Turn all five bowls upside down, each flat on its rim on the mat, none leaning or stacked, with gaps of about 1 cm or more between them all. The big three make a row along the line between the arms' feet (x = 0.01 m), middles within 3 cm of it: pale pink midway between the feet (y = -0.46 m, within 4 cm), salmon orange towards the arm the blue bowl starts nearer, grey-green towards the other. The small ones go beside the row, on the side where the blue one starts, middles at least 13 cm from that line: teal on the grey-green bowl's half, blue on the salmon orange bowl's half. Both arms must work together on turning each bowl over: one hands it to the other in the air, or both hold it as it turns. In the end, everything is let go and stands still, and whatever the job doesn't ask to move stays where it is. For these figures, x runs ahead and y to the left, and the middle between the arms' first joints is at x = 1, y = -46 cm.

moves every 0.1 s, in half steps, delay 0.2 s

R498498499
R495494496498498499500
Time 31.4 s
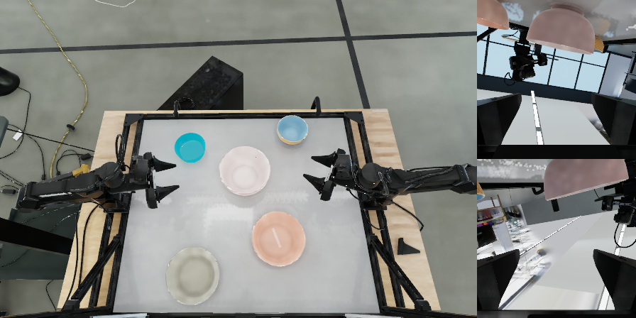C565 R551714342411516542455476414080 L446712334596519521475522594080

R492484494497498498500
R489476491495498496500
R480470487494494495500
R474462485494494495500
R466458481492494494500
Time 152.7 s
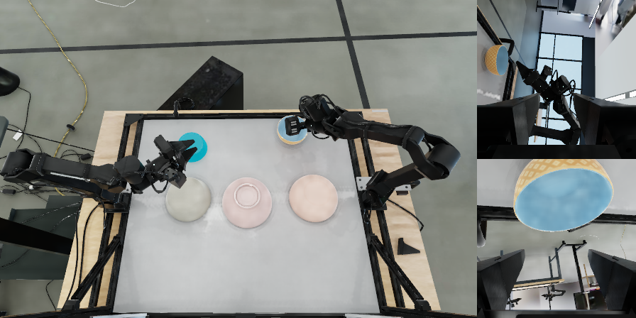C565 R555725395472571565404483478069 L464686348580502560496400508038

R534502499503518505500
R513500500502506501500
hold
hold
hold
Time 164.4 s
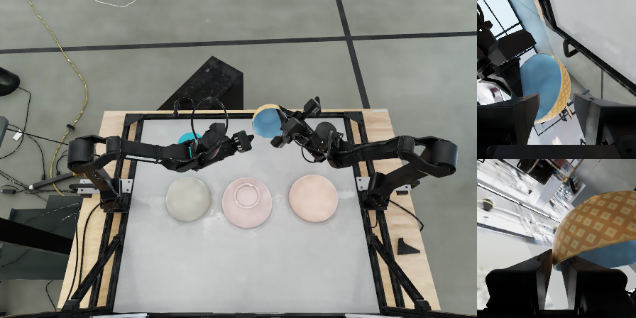C565 R526690385439496579437563455008 L506705365577533555449583523038

R495492496506500499493 L506502502489496494500
R495494496507500498493 L509504502489496494500
R494492498507500498493 L508502503489496494500
R496492499508500499493 L508504503489496494500
R496490499508500499493 L506504502489496494500
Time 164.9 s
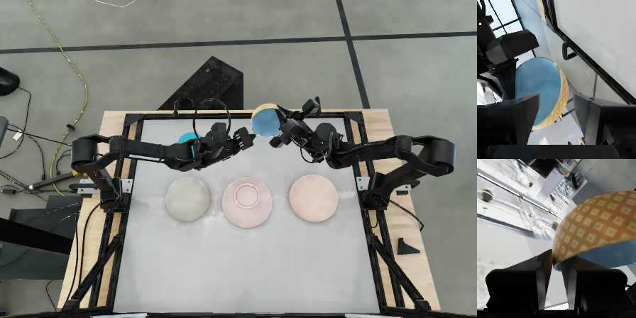C565 R525688384439493579438566458008 L507706366577534555452587513038

R497494498506498499493 L506506502492496497500
R497494498506500499493 L506504502490496497500
R497494498506500499493 L508502503489496494500
R494494498507500498493 L508504503488496493500
R496494499 L508506503488494493500
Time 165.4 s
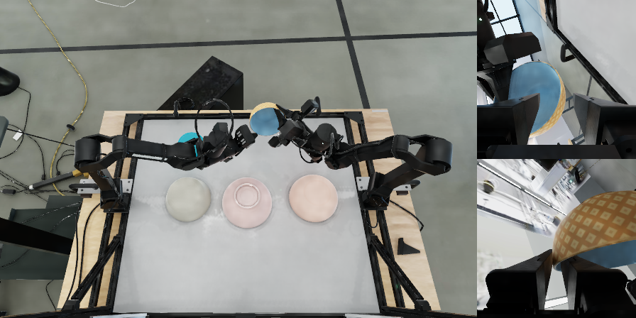C565 R524686383438489578439569461008 L509706367576535554456590504038

R498496499 L506504502491496495500
R500496500 L503504502
hold
hold
hold
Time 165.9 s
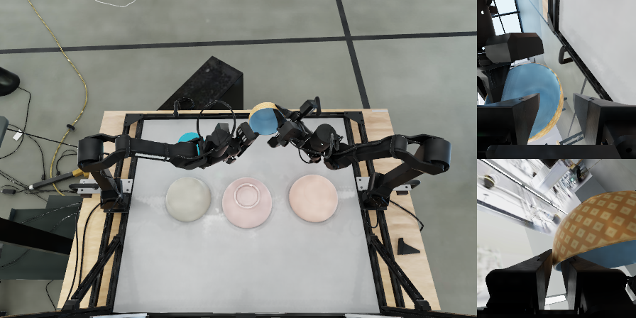C565 R523686383438488577440571463008 L510707367576536554459591497038

hold
L504500508500498503500
L506504512499496504500
L508504516499496504500
L506504515499496504500
L506502515
L506504512500496503500
L504506511
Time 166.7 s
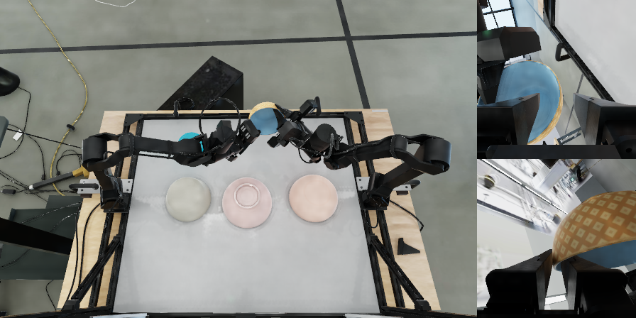C565 R523686383438488577440571463008 L511708371573539556455589496038

L504504508500496503500
L505502509
L505500509498498503500
L504502508
L504504508499498502500
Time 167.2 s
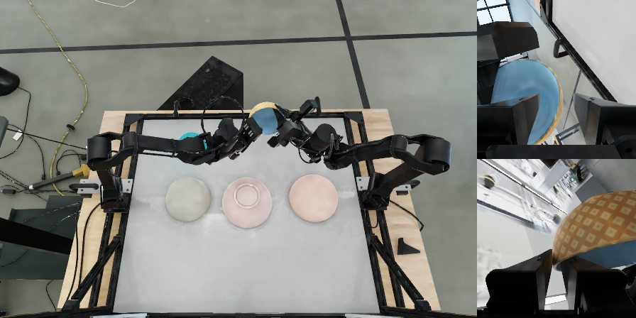C565 R523685383438488577440571463008 L513709373571540558454588495038

L505504509500496503500
L504502511
L504502508
L505502507500498503500
L504502508
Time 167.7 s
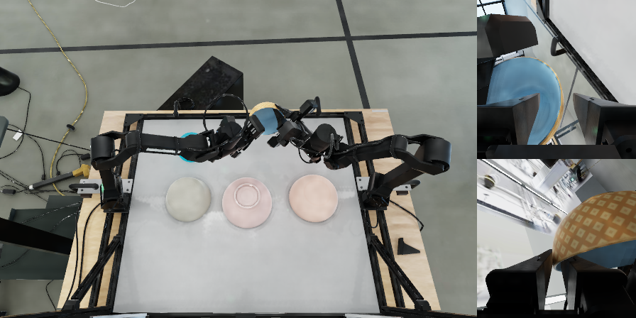C565 R523685383438488577440571463008 L514709375569542559452588494038

L501502506
L500502503
hold
hold
hold
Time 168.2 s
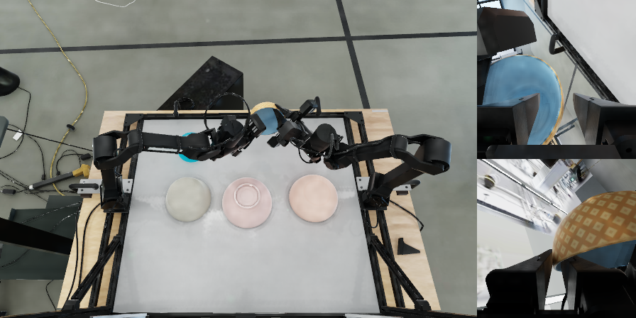C565 R523685383438488577440571463008 L514710376568543560451587493038

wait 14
L499498502500498500463
L500502500500500500463
L500498500500500500475
L500498500500500500491
L501496498498500499492
L501498498500500500492
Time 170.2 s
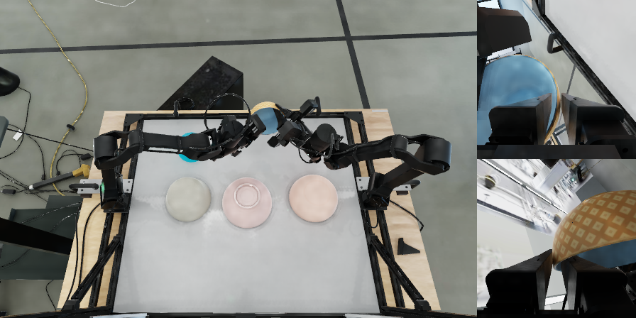C565 R523685383438488578440571463008 L514711376567544560450586493010

hold
hold
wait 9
R500498500503500500531
R500498500503500500531
R500502500501500498524 L499500502500500500495
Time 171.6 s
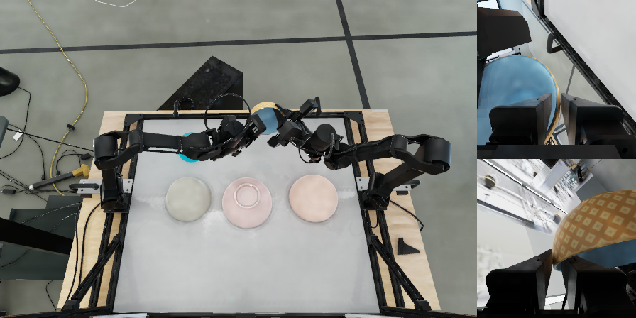C565 R523685383438487577440571463013 L514710376567544560450586493006

R500502500500500500506 L497506500
L497506500
hold
hold
hold
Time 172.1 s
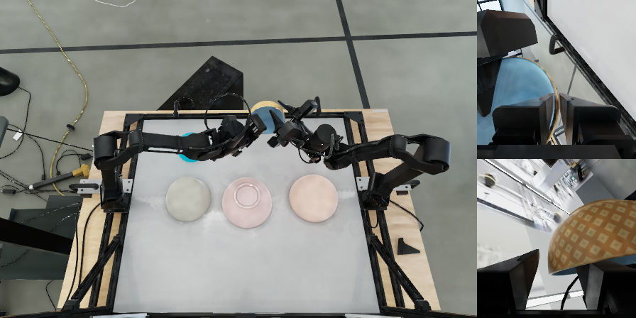C565 R523685383438487577440571463037 L514710376567543560451587493006

hold
R506498489
R512498479
R514498473
R514498475
R515498474
R515498474
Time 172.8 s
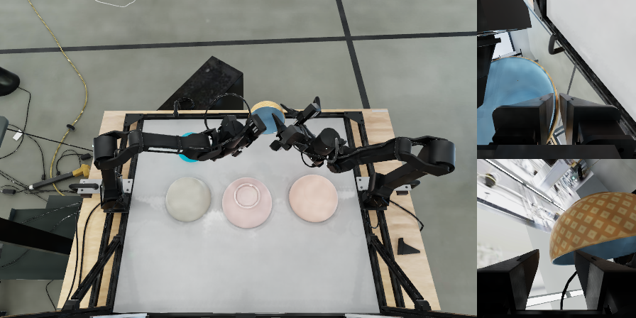C565 R525685379438487577439571463037 L514710376567543560451587493006

R515500474
R513500477
R510492477498498499500 L507506508511506506496
R509482479 L516512512520512513496
R507484485 L516510512520510513496
